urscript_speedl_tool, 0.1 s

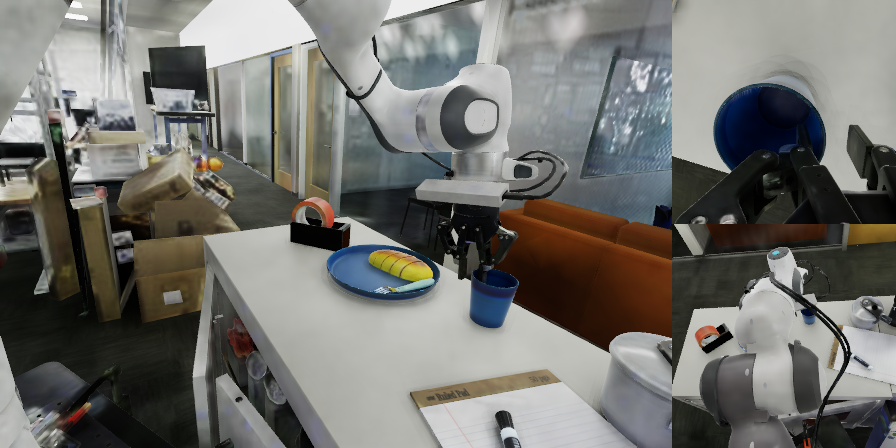R 260 278 576, 9 99 -9, -70 12 70, 32. Camera 349, 2 32 95, 100 -5 0

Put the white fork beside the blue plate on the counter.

speedl(in_tool([0.000, 0.000, 0.000, 0.00, 0.00, 0.00]), a=5)
rq_move(163)
